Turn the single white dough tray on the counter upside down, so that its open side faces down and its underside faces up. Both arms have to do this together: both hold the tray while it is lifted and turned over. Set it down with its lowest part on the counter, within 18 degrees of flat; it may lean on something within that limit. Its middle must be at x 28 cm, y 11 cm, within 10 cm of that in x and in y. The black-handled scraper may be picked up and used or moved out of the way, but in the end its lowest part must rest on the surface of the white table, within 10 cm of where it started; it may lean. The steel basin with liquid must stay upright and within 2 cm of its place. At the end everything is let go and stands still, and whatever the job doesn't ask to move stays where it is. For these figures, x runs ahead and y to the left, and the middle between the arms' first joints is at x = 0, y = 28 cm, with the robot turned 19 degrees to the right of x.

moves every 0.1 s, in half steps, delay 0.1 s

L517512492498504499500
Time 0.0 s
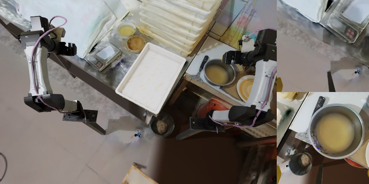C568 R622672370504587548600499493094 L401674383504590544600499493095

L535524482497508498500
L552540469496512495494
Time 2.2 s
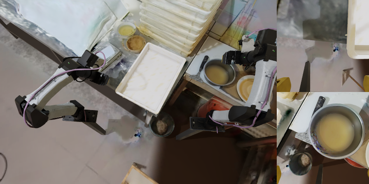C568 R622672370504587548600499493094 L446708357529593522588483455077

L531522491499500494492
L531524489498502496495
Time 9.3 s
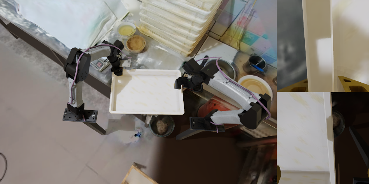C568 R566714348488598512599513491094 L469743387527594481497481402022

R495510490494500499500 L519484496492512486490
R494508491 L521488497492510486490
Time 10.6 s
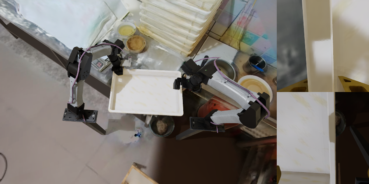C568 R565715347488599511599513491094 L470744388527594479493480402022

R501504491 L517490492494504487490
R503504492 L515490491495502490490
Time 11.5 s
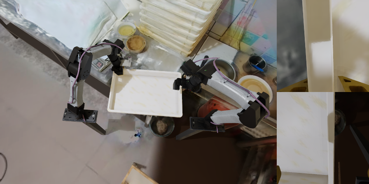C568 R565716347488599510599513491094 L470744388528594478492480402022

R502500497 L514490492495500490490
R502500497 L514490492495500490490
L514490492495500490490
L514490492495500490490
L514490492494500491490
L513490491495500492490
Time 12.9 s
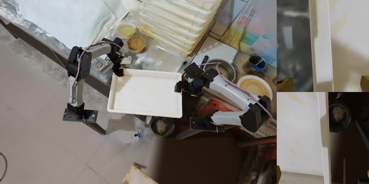C568 R567723344478597507596523488094 L473740389542587474493475404083

R479502518510492532500 L466436490472464504511
R480502516511492531500 L460424477473464502500
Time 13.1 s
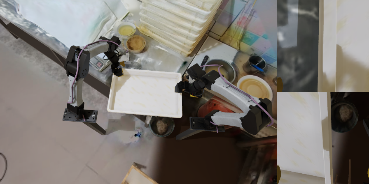C568 R567724344471595507595530488094 L472737390546584471500467406094

R480502516513492532500 L452412468473464502500
R484502514512494529500 L451418465476466501500
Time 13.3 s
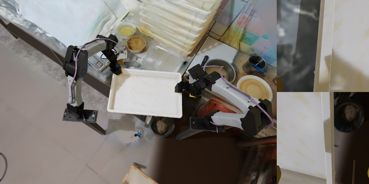C568 R567726344465594507593535488094 L470731389551581470505463407094

R483500515513494532500 L441440444473466502500
R482500517515494533500 L435464424467464503500
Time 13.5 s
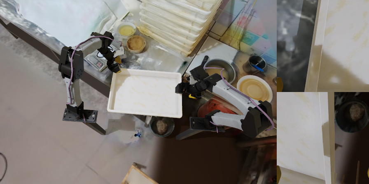C568 R567727344460592507591540488094 L467724388556578472510460409094

R483498515514494530500 L441482425468470506500
R483496515514494530500 L445488426471468505500
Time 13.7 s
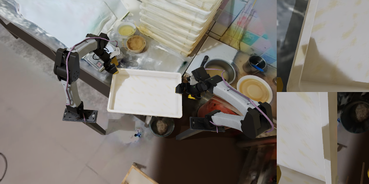C568 R567729344455589508588546488094 L462723382559574469516452414094

R482494517514494530500 L450496422473468502500
R485496517514494530500 L451502420473468502500
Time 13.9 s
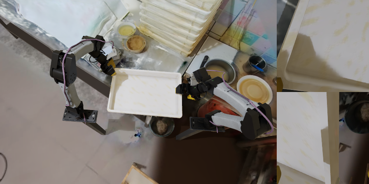C568 R566730344450586508585550488094 L459723376563571468520446418094

R485496517514494530500 L455506425476468501500
R483494515516492531500 L459512427477468500500
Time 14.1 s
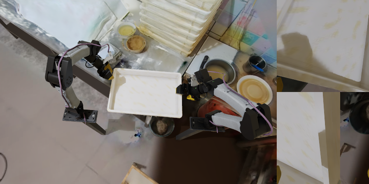C568 R566732344446584508583555487094 L456722371567568469524441423094

R483492515517492529500 L461518426477470502500
R483494515517492534500 L469522429474466500500
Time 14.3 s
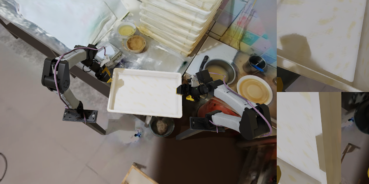C568 R566733344441580508579559488094 L453724364571564469527436429094

R485496517517494537500 L475526435472462496500
R485500517516494538500 L487532445467458496500
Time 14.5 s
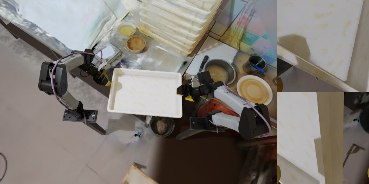C568 R566734344436576509575565488094 L451725359575560472531431434094

R483500515517492541500 L498536461465456495500
R482498517517492541500 L508536476467456493500
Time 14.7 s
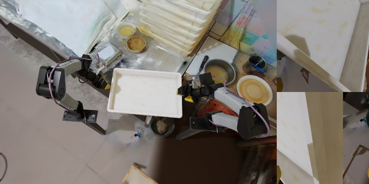C568 R566736343430571509570570487094 L451727355579555474534425444094

R484496518518492542500 L511538483467454493500
R484492518521492542500 L513542491467454493500
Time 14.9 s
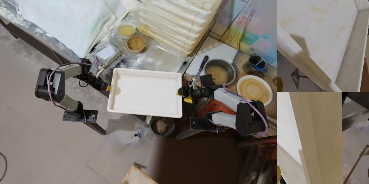C568 R566738343425565509564576486094 L452730352584550478536419453094

R482492517523492543500 L515542498467454493500
R481488519523492543500 L519544507467454493500
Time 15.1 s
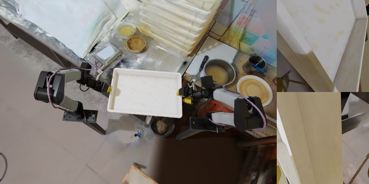C568 R565740343420559510557581486094 L453733350588545483537414464094

R481488519523492543500 L521544515468452491500
R485480521528494546500 L515530521480464483500
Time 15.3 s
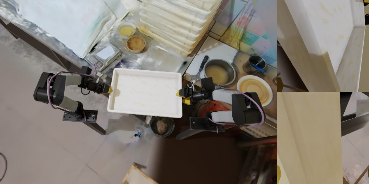C568 R565742343415552510550585486094 L455737348590541486537410477094

R489474521530496550500 L509514527494476472500
R492470521531496552500 L505502529505488465500
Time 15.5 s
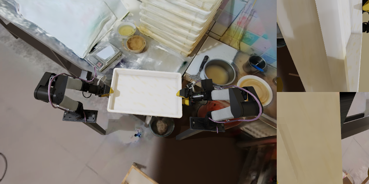C568 R564743343410543511542590487094 L456739348593534490532407484094

R492468521533494553500 L501498524512494462500
R490468520533490549500 L503496518514500466500
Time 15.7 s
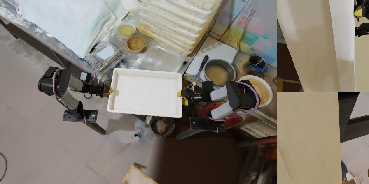C568 R564744343406533512531594487094 L456740350597524491523404485094

R490466520533486545500 L506496513514504471500
R483468523533482535500 L514498511511510479500
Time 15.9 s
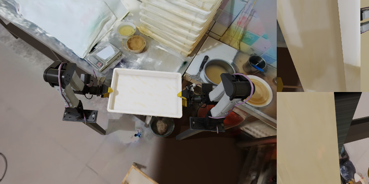C568 R563744343403523511522597488094 L456741350598515490513402483094

R482472522528480527500 L518502509506510487500
R483474520525484520500 L518502509503508495500
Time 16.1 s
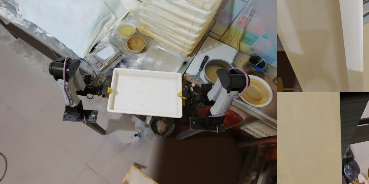C568 R562744344402517509516598492094 L457741350599509486507402482094

R482476514518484516494 L519502507500506500494
R482480505511486512494 L518502504493504503494
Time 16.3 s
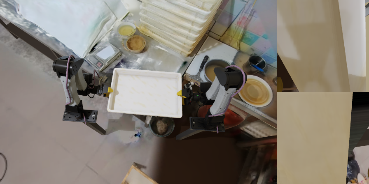C568 R561744345401514507514599495092 L458741351598507483503402480092

R484482507510486511500 L517506503490504505500
R489482507511490509489 L511504505486498508489
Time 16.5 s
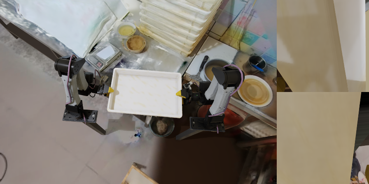C568 R559743346401513504513599496089 L460741350598505480501402481089

R495484504508494510494 L506502506485494509494
R499478502508496510489 L502500504476492511489
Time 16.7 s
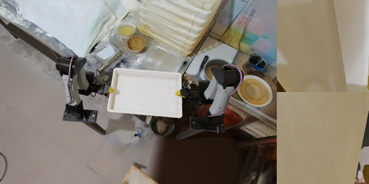C568 R559743346401512503512599496080 L460740351598505479501402482080

R500474500508496510489 L502498501472492511489
R500474500509496508489 L503498499475492510489
